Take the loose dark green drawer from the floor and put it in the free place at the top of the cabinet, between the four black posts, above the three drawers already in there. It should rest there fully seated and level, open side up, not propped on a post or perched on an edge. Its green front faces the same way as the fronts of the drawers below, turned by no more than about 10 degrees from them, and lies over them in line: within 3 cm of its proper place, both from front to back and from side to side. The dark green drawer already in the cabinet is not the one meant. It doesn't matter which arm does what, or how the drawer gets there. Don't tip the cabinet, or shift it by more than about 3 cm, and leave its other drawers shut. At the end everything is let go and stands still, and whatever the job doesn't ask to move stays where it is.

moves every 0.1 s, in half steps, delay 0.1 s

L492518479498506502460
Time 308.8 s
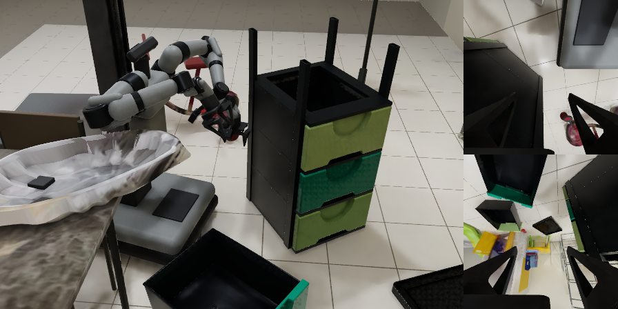C535 R500716596551583480534502594089e398682566 L507783680501600500407501536090e477699751

L487538460493510505460
L480548445491512507471
L477550443491512507491
L477548439491514507500e531534463
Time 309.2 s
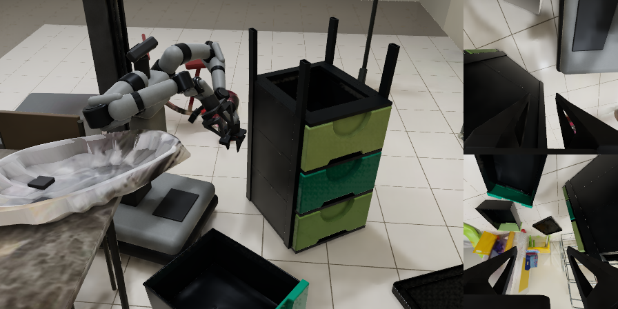C535 R500716596551583480534502594089e398682566 L504790671497600495410500543045e480704747

L484532462494510503500e519514472
L486526462494508503500
L488530448492508501500
L477542437489512505500
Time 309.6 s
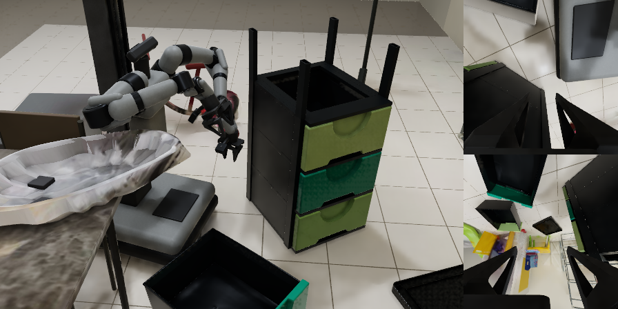C535 R500716596551583480534502594089e398682566 L500797663494599492412498548045e485710742

L471544436489512505500
L473544438489510505500
L469544436489510505500
L478528461492506503500
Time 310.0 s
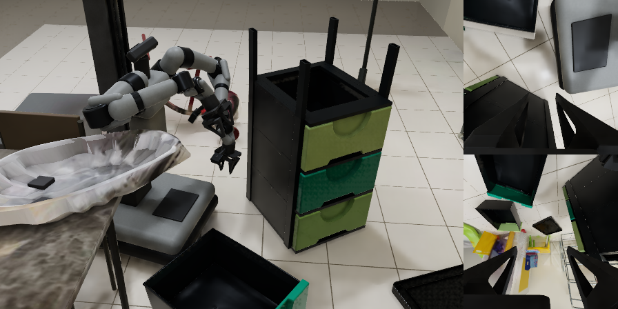C535 R500716596551583480534502594089e398682566 L495805651489598486416498555045e488719735

L478526461492506501500
L476534451492506503500
L465542437489508505500
L473526459492506503500
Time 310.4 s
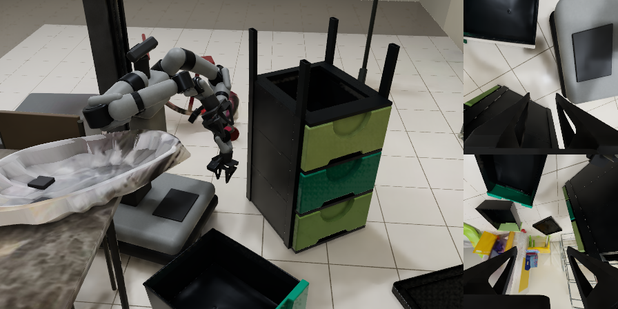C535 R500716596551583480534502594089e398682566 L491811642486597481419499558045e489726730

L476524461494506501500
L472532450492506501500
L465536435488506503500
L469524458492506503500
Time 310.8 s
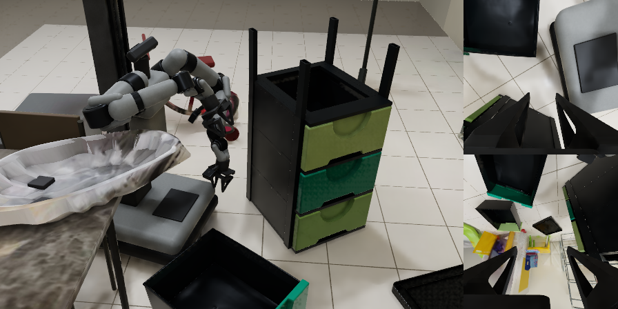C535 R500716596551583480534502594089e398682566 L487815635484596478420501560045e489733725

L474522461494504503500
L472528450492504503500
L463532435488504503500
L473520457492504501500
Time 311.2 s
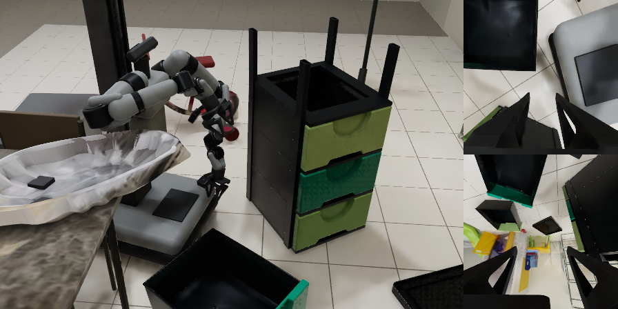C535 R500716596551583480534502594089e398682566 L481820626481595474422501563045e488739719

L477520459492502501500
L472526448490502501500
L461530435490504503500
L471516454492504503500
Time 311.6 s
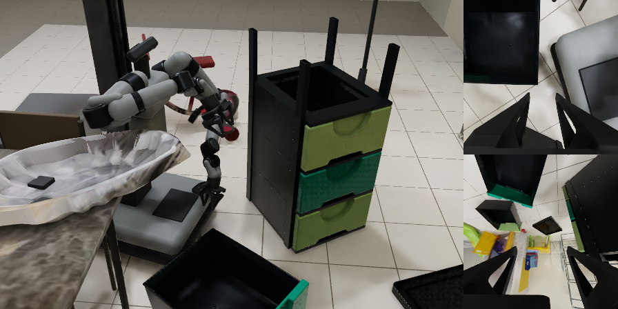C535 R500716596551583480534502594089e398682566 L475826616478593469424503564045e485747713

L475514457492502501500
L470524448490500499500
L459530437490502503500
L469514454492502503500
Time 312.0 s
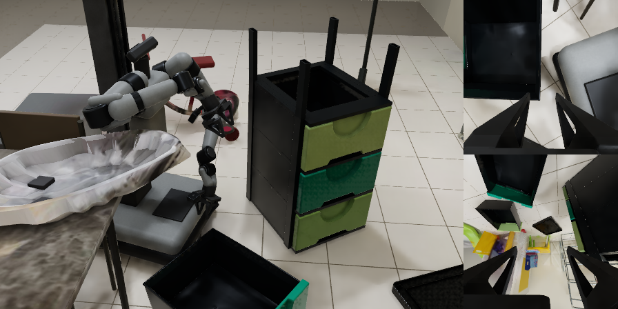C535 R500716596551583480534502594089e398682566 L471830609477591466424505565045e482751707

L475516459492500501500
L472524448492500499500
L461530437492500501500
L469510454492500503500
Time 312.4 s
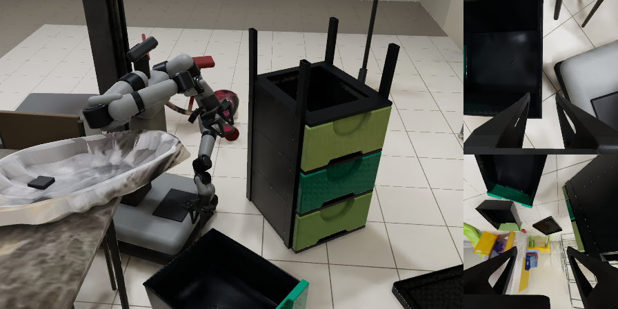C535 R500716596551583480534502594089e398682566 L464835598476589462425507565045e478757699

L471514456492500501500
L474526451492500501500
L470528446492498501500
L471514454492500501500
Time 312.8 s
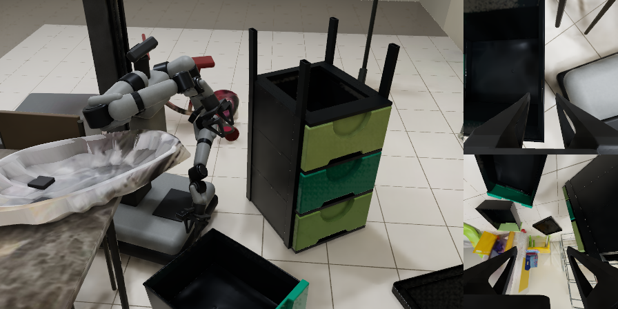C535 R500716596551583480534502594089e398682566 L460839592475588460425509565045e474760693

L482514464494498499500
L489520473
L487520474496498502500
L489514477
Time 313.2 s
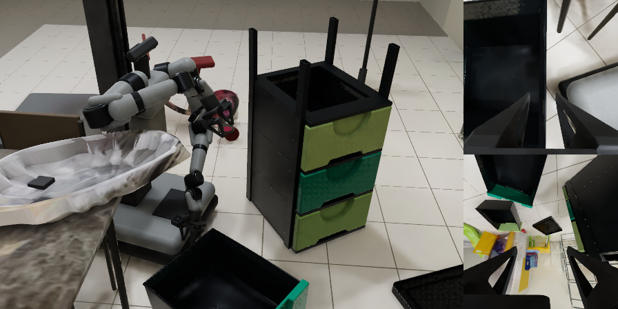C535 R500716596551583480534502594089e398682566 L455844585474587457425509565045e469763686

L494510481
L494508483
L496506485
L495506487
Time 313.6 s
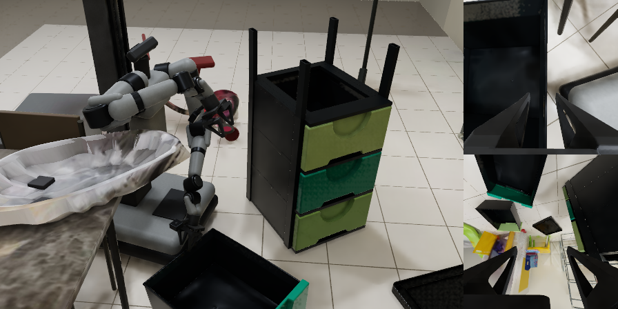C535 R500716596551583480534502594089e398682566 L454846583474586457424509565045e467763684

L495506487496500500500
L495506487
L497506488
L499502490
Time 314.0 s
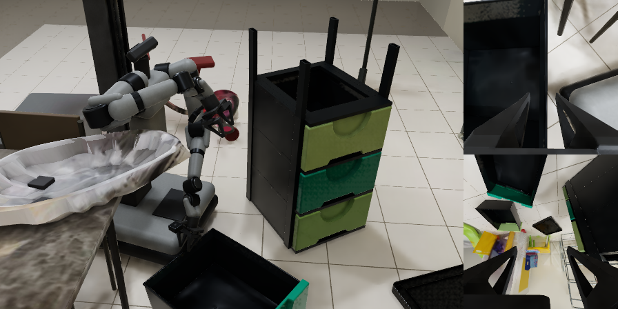C535 R500716596551583480534502594089e398682566 L454847582474586457425510565045e466764682

L499500492
L500500496
L500500496
L502500496
hold
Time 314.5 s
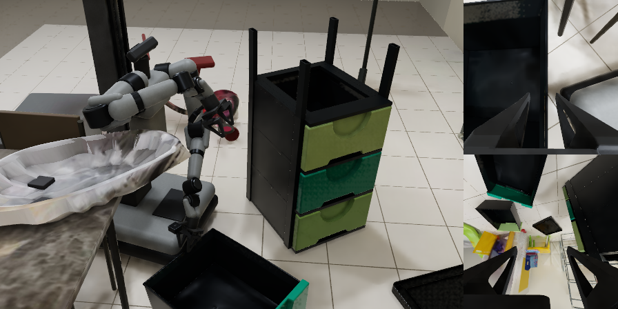C535 R500716596551583480534502594089e398682566 L453847581474586456425510565045e466764681

hold
hold
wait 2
L493498505
L487494511
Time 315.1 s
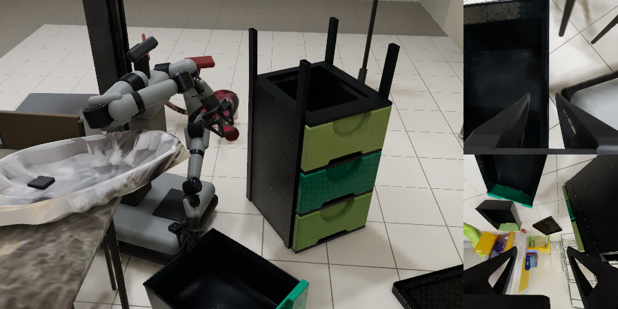C535 R500716596551583480534502594089e398682566 L454847581474585455424511565045e465764681

L485514506
L489540505
L490544501
L493526493
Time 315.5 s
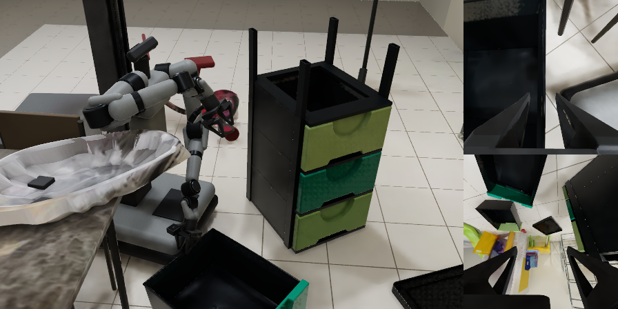C535 R500716596551583480534502594089e398682566 L452851582474586456424511565045e464765681

L493506487
L495506489
L498514498
L498514500
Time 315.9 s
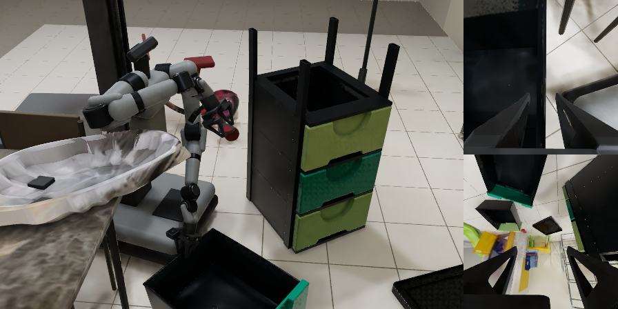C535 R500716596551583480534502594089e398682566 L451855580474586456424511565045e461765677

L496510496
L497508494
L496508496
L498508496
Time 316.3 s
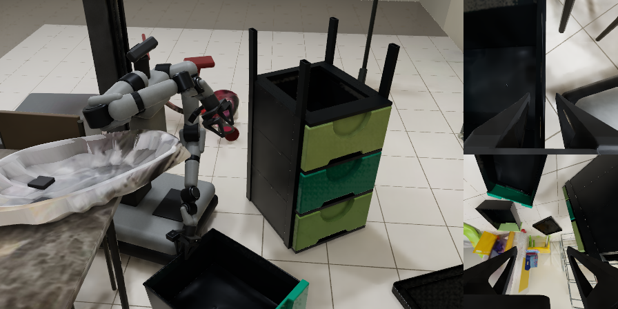C535 R500716596551583480534502594089e398682566 L451857580474586456424511565045e460765675

L498506498
L498502498498500500460
L498500498498500500460
L500502500500500500471
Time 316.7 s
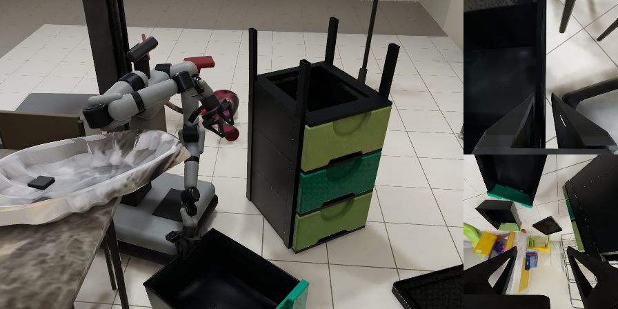C535 R500716596551583480534502594089e398682566 L451857579475585454424512564009e460765674

L498502504502500500492
L497502506
L497504506
L498502504
L498502504
L498502504
L498502504
hold
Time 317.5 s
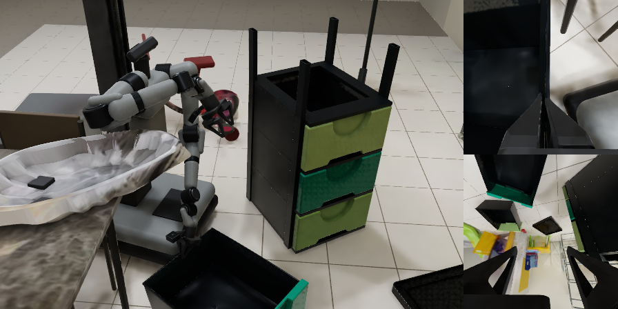C535 R500716596551583480534502594089e398682566 L451857579475585454424512564004e460764674

hold
L513494506502506498497
L529490513504512496497
L554492524507516491497
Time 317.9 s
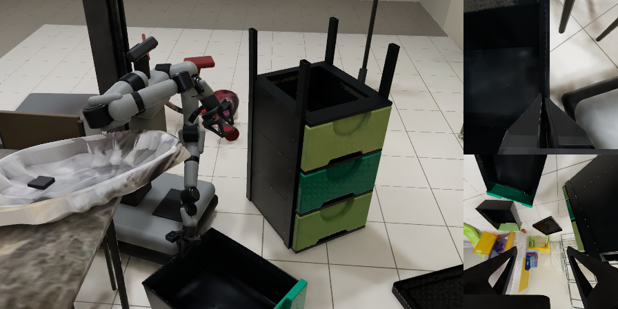C535 R500716596551583480534502594089e398682566 L451857581473586458426510567004e461764675

L573494529508518487497
L554494516505514491497
L554494520505514489497
L561496529508518487497
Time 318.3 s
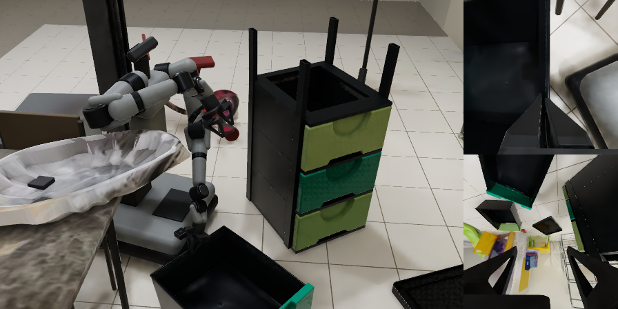C535 R500716596551583480534502594089e398682566 L461857586474590465433510573004e467761676

L567494528508518485497
L569496530508518483497
L566498536508520483497
L566496536508520483497
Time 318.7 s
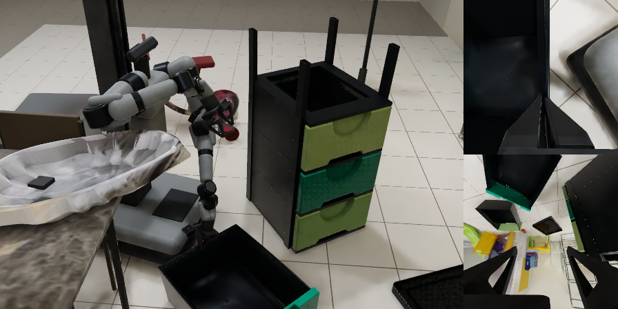C535 R500716596551583480534502594089e398682566 L471857592479594473442510581004e471757677

L570496536508520481497
L572498539509520479497
L568496536508518481497
L568496538508518481497
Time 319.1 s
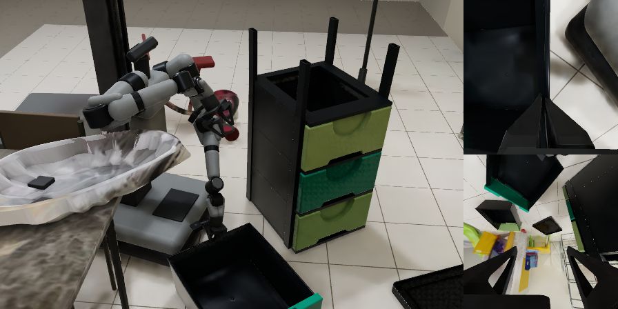C535 R500716596551583480534502594089e398682566 L484857600488598482456511589004e476753679

L570496540507520479497
L564496538506518481497
L566496540506516481497
L568496542505518478497
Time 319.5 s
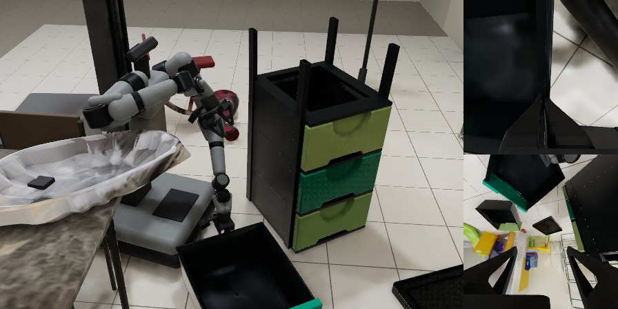C535 R500716596551583480534502594089e398682566 L495857608497599488467510594004e480749681

L560496535504516480497
L562498541505520478497
L561498543503526476497
L548498534502516484497
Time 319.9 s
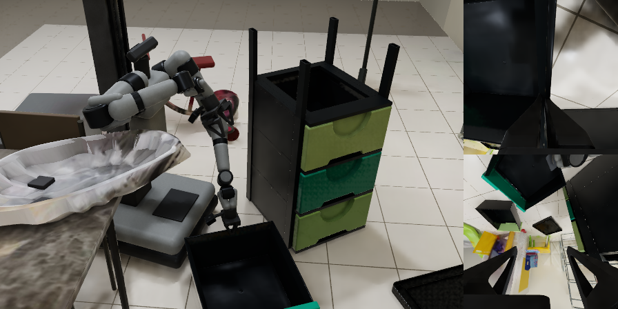C535 R500716596551583480534502594089e398682566 L505857615510599490482511598005e482747684

L544498533502518484497
L544498533500524482497
L537498529502518486497
L535498530501518488496
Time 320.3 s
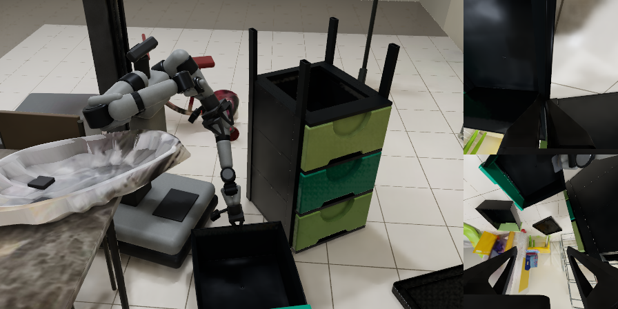C535 R500716596551583480534502594089e398682566 L512857621518598490494512599004e484744686

L529498528499522490497
L529498528499522490497
L522500519501512492496
L516500514500512496496
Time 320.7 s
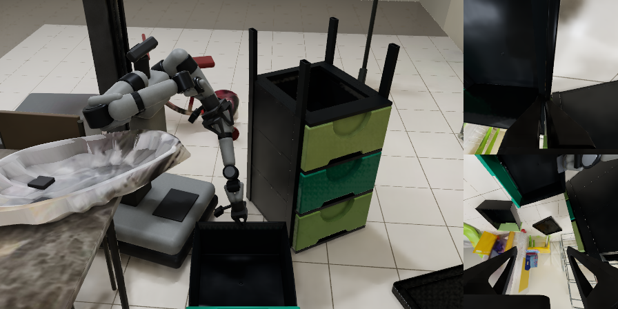C535 R500716596551583480534502594089e398682566 L516857625523597487507511599004e486743688

L514502516498514496497
L512502518498514496497
L510502515500510498497
L508502517502510498496
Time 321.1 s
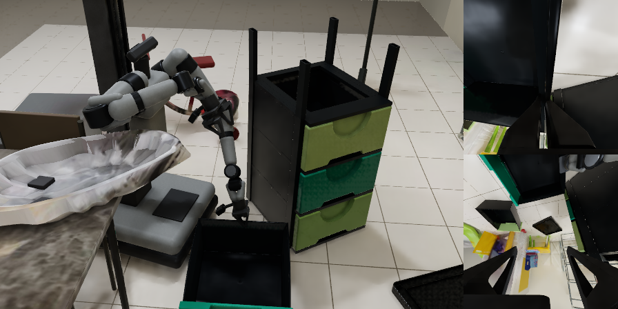C535 R500716596551583480534502594089e398682566 L518857626524596485513512598005e486742689

L508504517500510498496
L508504517500510498496
L510504519500508498496
L506502515502506498496
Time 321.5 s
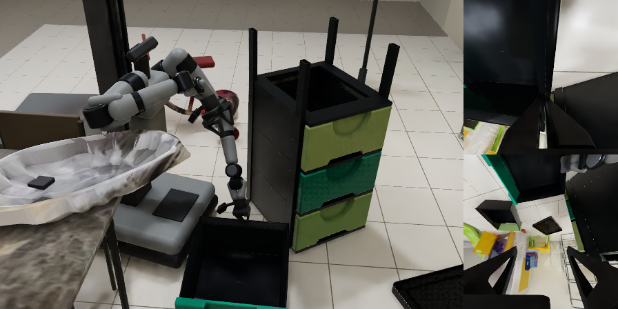C535 R500716596551583480534502594089e398682566 L519857627524596483518513598005e486742689

L507502513
L505504511
L503504510
L505502511
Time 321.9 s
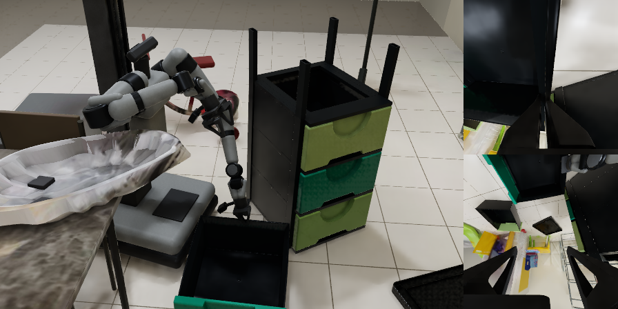C535 R500716596551583480534502594089e398682566 L519857628524595483519512597005e487742690

L505500509
L503502510
L501502508
L501502506
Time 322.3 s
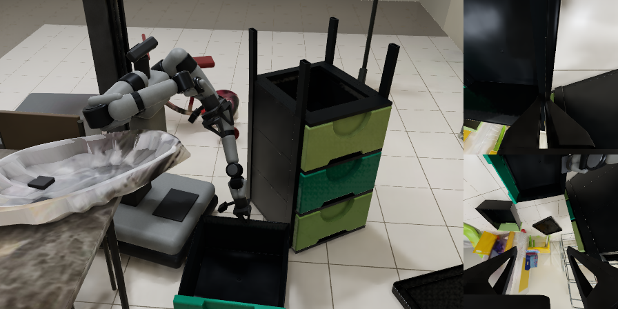C535 R500716596551583480534502594089e397681566 L520857628525595483520512597005e487741690

L502502504
L502502504
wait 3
R493484495 L502500502500500500540
R487466488500502498500 L502500502500500500540
R480444482503504494500 L496476498500500500532
R474430479503504492500 L491452489498502500511
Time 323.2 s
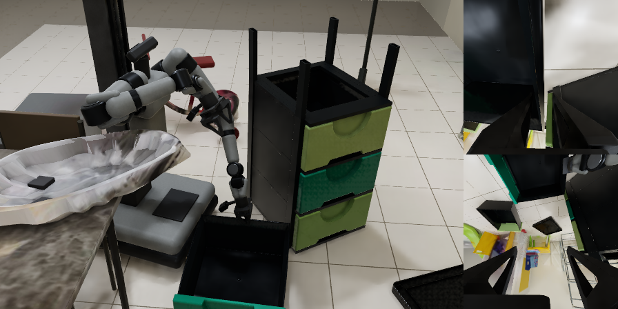C535 R497711595552583481535500594089e394678568 L519857631524596484522511597044e488739692

R470426478503506492500 L489428491496492502500
R472426481503506492500 L492412499494482503500
R472428483503504490500 L480426500491476509500
R470428484505504491500 L474442495486470513500
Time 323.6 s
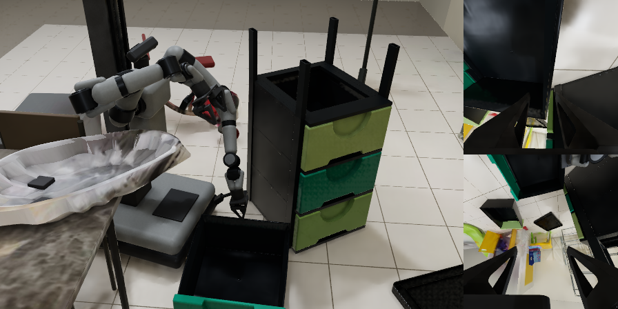C535 R492697591556581481537496593089e385671573 L514842629521596481514517598045e491733700

R469428486505504489500 L469460486486466514500
R471428487505504489500 L466470482486468516500
R479454491503504492500 L480482484491480511500
R481452494503504492500 L476488485493478511500
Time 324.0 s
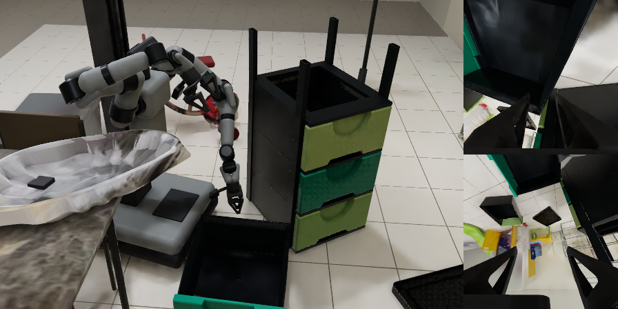C535 R487685589560578483539491592089e378667578 L509836627517596476495525597045e492731706

R474442495505502491500 L470484478488470515500
R481452494503502490500 L472488481491480511500
R480450496505502489500 L474492481493480511500
R476444497507500489500 L473492477490470515500
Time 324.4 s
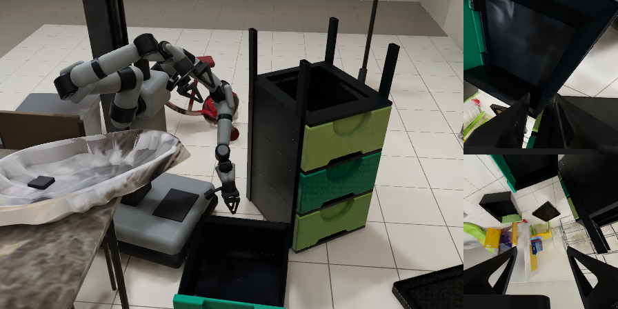C535 R483676589565575485539485591089e373665582 L504834624514595473478529593045e491733708

R480452496505502491500 L475490477490478513500
R480452498505500491500 L469494476490480513500
R476442499508498487500 L469494472490470513500
R482452496505500489500 L473494477493478511500
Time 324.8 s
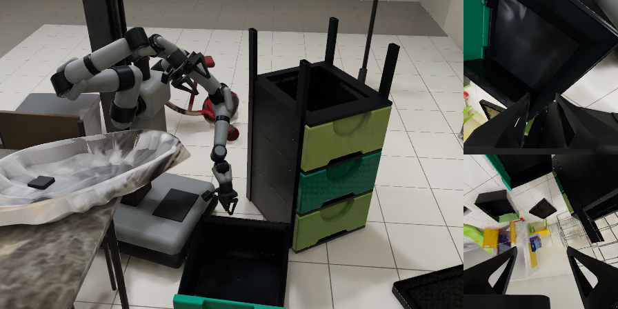C535 R479665588570571488538477590089e370664585 L499834621511595470459532585045e490737709

R480450502505500489500 L467496474492480513500
R478442501510498487500 L468492466490470515500
R482452498507498489500 L471492468491478511500
R482450502506498487500 L462496467491480511500
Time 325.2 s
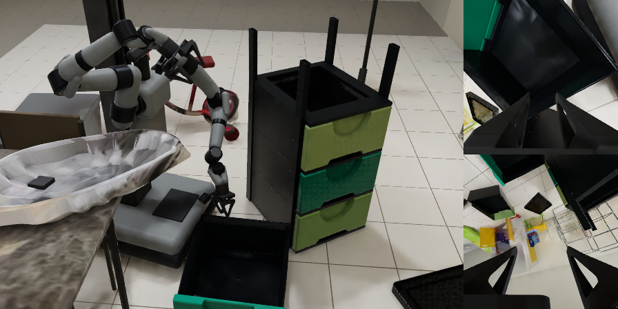C535 R475655587576565492535470589089e367663587 L492834618507594467445531577045e487743709

R477440503510496485500 L464496468492470513500
R480452500507498489500 L465494470492480513500
R480452502506496487500 L460494465492480513500
R477442503510494483500 L462498463494470513500
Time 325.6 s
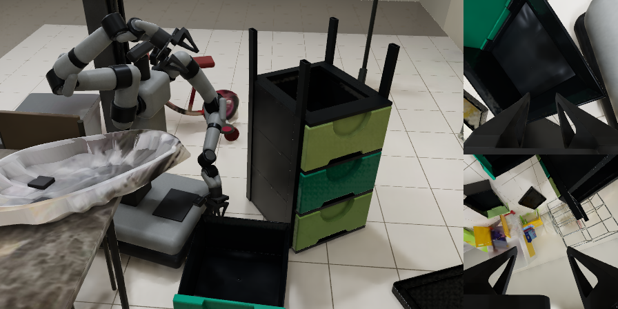C535 R472646588581559497530463588089e366663589 L487835614507594465431530566045e483749707

R482452500508498487500 L468496468495478511500
R482454502508496487500 L456496465494480513500
R477442505510492483500 L462498465496468514500
R482452502508496487500 L471496468495478511500
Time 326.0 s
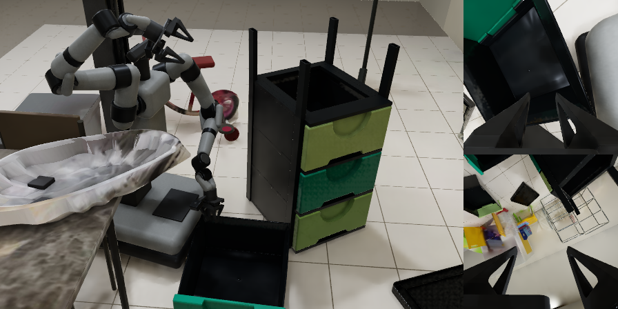C535 R468635588587550504523454585089e365663589 L481836609507593464418526551045e478756704

R479452504508494487500 L456502467496480514500
R475442503510492483500 L458506465498468514500
R482454500508494487500 L469502470499476512500
R493484507501496494500 L454506466498480514500
